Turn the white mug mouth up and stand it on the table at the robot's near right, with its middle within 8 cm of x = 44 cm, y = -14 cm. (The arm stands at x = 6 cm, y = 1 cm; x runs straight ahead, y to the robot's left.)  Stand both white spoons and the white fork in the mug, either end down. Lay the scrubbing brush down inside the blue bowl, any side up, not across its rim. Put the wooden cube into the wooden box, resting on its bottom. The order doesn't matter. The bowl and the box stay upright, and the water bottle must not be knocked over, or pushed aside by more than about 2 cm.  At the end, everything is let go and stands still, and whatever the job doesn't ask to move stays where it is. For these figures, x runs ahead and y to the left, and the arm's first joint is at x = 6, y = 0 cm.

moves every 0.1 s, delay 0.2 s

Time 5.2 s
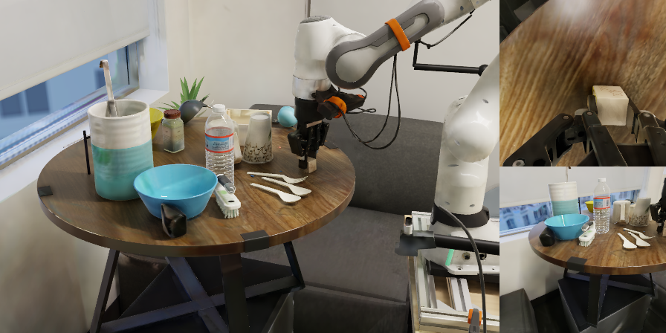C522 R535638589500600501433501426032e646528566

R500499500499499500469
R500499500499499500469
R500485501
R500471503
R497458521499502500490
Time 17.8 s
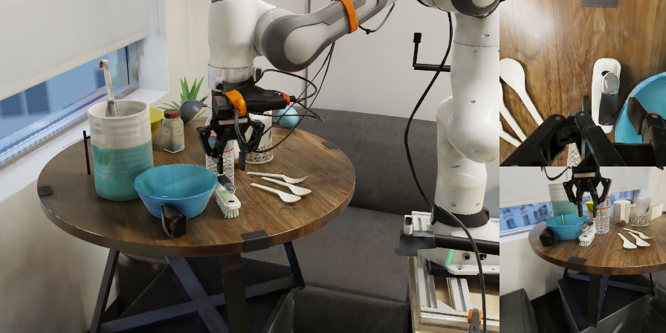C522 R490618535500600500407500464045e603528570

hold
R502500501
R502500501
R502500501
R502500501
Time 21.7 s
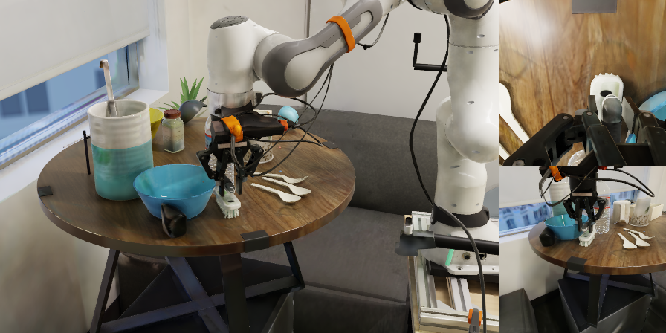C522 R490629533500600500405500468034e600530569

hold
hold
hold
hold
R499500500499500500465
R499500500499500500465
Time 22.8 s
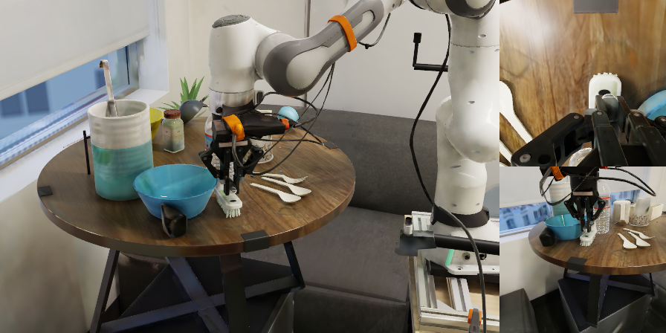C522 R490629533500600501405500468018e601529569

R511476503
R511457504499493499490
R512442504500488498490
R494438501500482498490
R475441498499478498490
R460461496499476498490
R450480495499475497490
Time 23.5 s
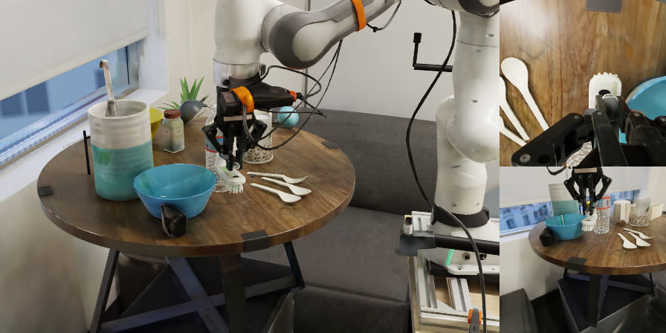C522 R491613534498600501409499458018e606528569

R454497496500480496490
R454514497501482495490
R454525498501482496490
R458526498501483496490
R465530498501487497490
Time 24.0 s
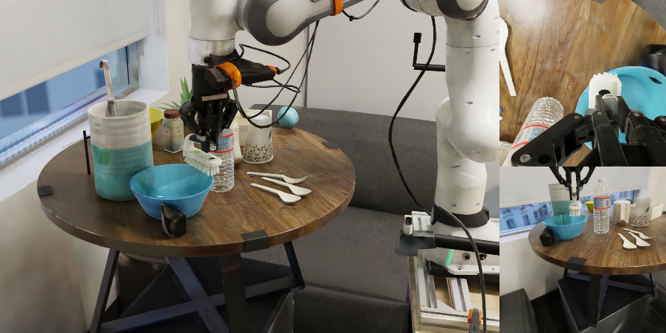C522 R477607533498600499424497435017e595532569

R473530498502490498490
R479528499502493499490
R483520499502494500490
R486516499501496500490
R489514500501497501490
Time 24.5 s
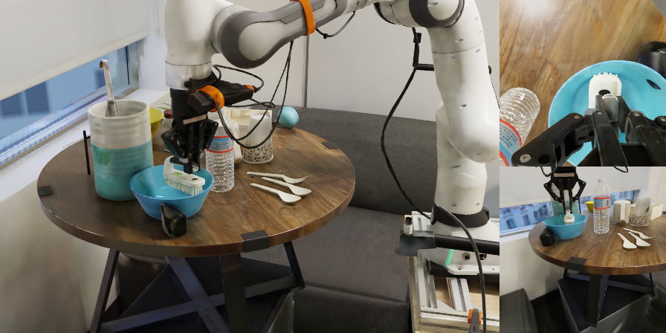C522 R470618532501600499432500427018e584536569

R490513501
R492514501
R494514502
R495514502
R495514502
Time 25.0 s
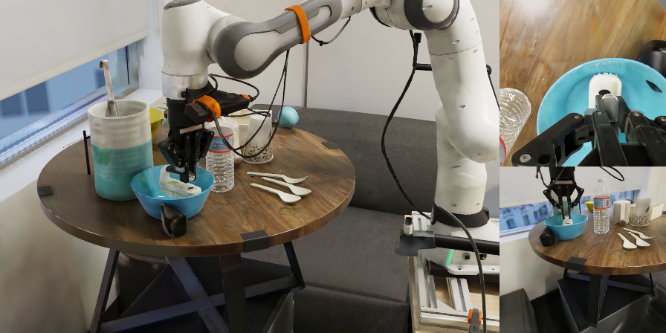C522 R468622532500600498433499426018e582538569

R495514502
R495511502
R496508502
R496506502
R496505502
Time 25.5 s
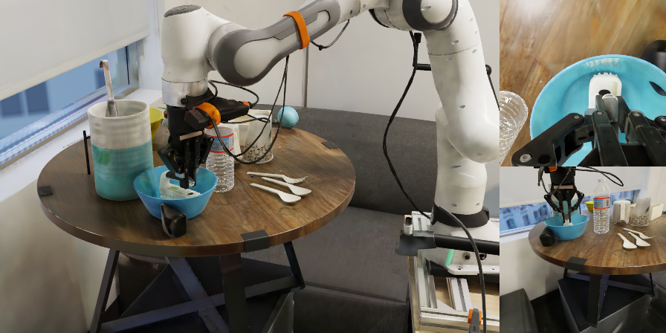C522 R468625532500600498433499426017e582538569

R496505502
R496505502
R496504501
R496503501
R497501501
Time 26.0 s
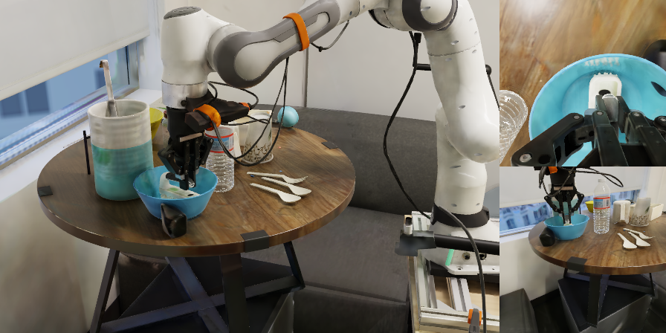C522 R468626532500600499433499425017e582538569

R497499500
R498498500
R498498499
R498498499
hold
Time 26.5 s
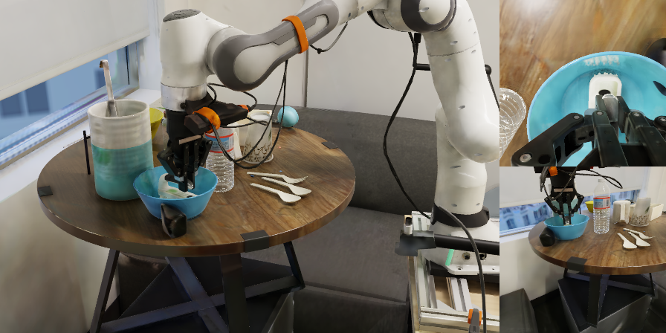C522 R467627533500600500434500425017e581539569

hold
hold
hold
hold
R502500501
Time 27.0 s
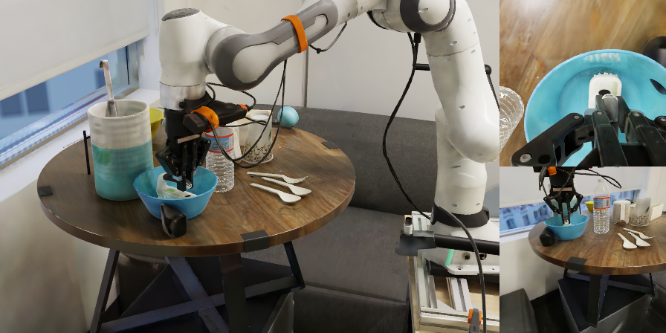C522 R467626532499600500434499425017e581539569

R502500501
R502500501
R502499501
R502499501
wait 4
R501499500500500500528
R501499500500500500528
R501499500500500500528
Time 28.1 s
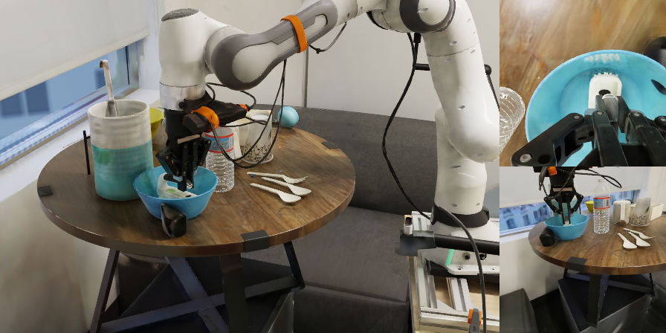C522 R467626532500600500434500425017e580539569

R501499500500500500519
R502486500500500500509
R503473500
R518460504504501504500
R533452508508502508500
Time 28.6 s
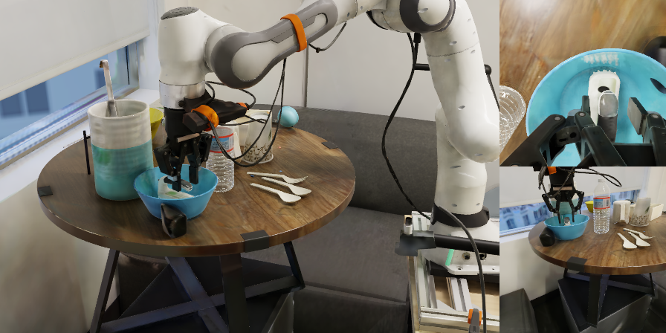C522 R467625533500600500434500425045e582538569

R547460512511502511500
R556473514513504512500
R560485517513505513500
R545497514509505511500
R542502519509504512500
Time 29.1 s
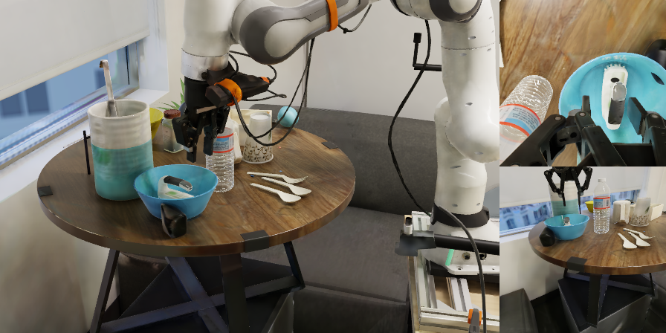C522 R476609535491599510434502425045e595532568

R540503524510504514500
R539503526510504515500
R539503531511504516500
R538503535511504516500
R536504536511504516500
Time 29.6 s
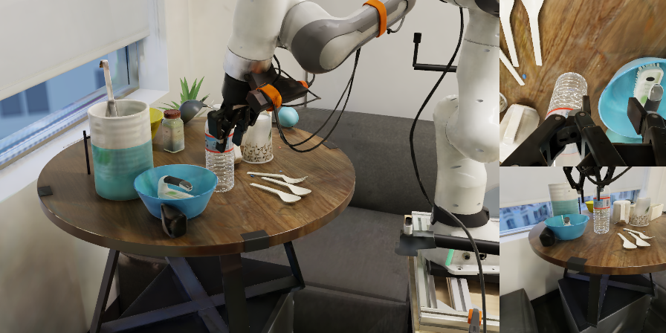C522 R490607543480595525431504427045e615526569

R531506539511504516500
R527507543511503516500
R524509546511503516500
R518509534507502512500
R516511533507502512500
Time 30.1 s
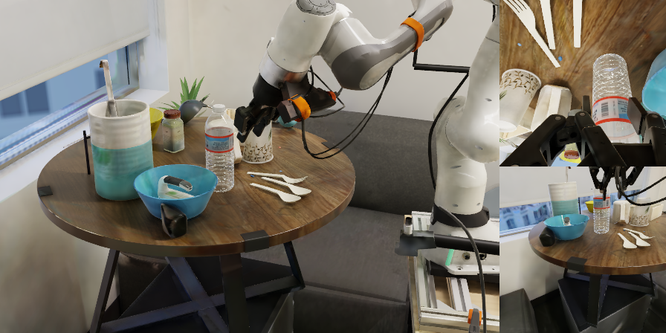C522 R500607557466585541428504431045e633526570

R513511535507502512500
R512513540508502513500
R506519541508502512500
R502523538506501511500
R499525532505501509500
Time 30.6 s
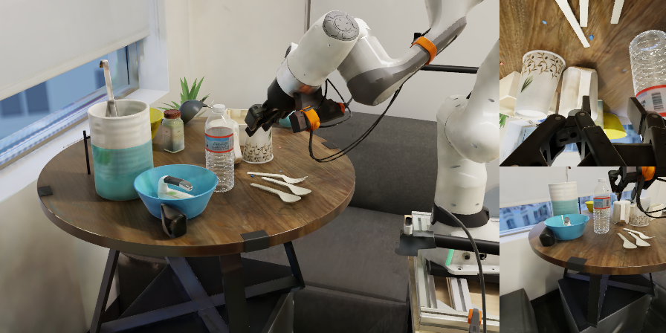C522 R504609574457573552425503433045e643528568

R498521521502500507500
R495520513500500505500
R492519507499499503500
R490520504
R490521502
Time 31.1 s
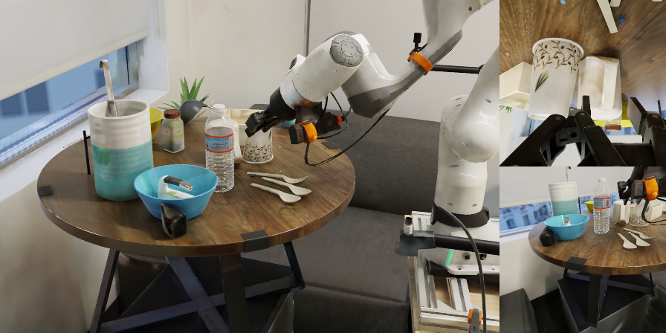C522 R503614585453567557425502434045e643528566

R490521501
R490519500
R490517499497500502500
R490516498497500502500
R489515498498499502500
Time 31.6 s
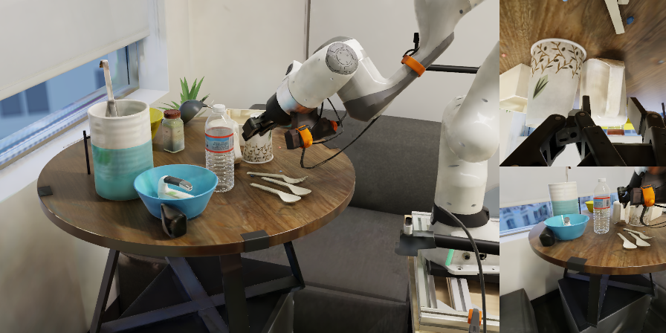C522 R501618588452567557425503434045e639527565

R490514497
R492512495497499501500
R493510494497499501500
R494509493497499501500
R495509493497499501500
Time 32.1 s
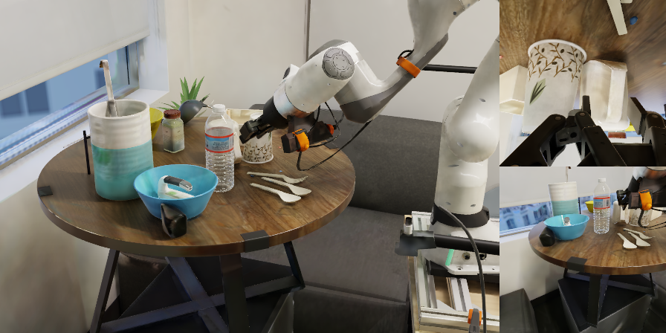C522 R500620590452566558425503434045e636527566

R495509493497499501500
R496508495
R497506497
R498503499
hold
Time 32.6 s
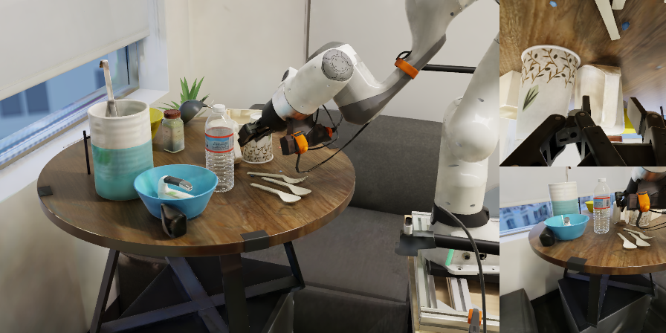C522 R499622588451567556425501434045e635527565

hold
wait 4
R497504505
R493510509
R490514512
R489517512
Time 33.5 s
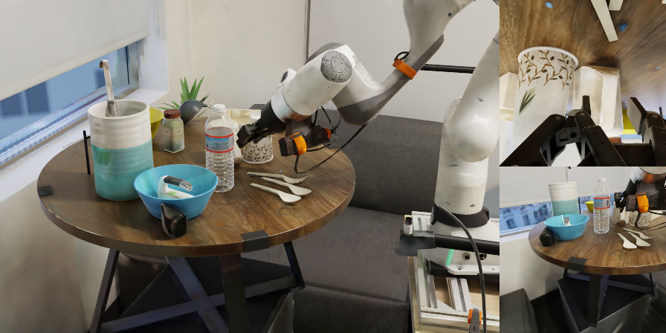C522 R498622589451567556425500434045e633526565

R489515509
R491511505
R492508504
R493507503
R494507504
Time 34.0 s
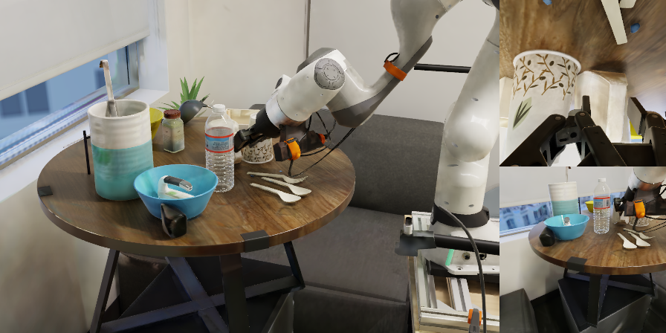C522 R495627593451567556425501434045e628526567

R494507505
R494508505
R494506504
R496505502
R497503501
